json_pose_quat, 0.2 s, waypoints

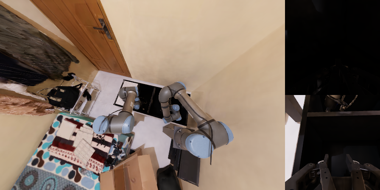R 299 -143 362, 2 50 -86, 99 -11 -4, 45. L 247 149 112, -45 -32 -83, -25 -85 46, 1. Camera 71 -20 1598, 31 15 -94, 18 -98 -10
{"right": {"position": [0.299, -0.143, 0.362], "rotation": [0.187, -0.721, -0.642, -0.182], "gripper": 0.045}, "left": {"position": [0.247, 0.149, 0.112], "rotation": [0.209, 0.941, -0.179, -0.198], "gripper": 0.001}}

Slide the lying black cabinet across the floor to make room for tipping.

{"right": {"position": [0.299, -0.143, 0.363], "gripper": 0.044}, "left": {"position": [0.316, 0.185, 0.113], "rotation": [0.131, 0.928, -0.318, -0.143], "gripper": 0.000}}
